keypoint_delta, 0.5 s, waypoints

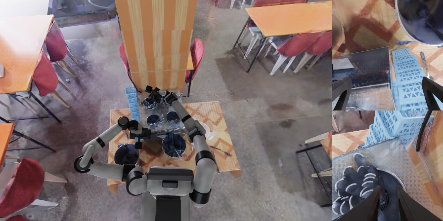R -103 1086 728, -69 69 20, 18 -10 98, 21. L -149 1130 434, -1 100 1, -100 -1 2, 89. Camera 1398, 1 87 50, 100 -2 0

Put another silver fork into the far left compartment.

R511471495505506497505502506 L500500500495500500504500500
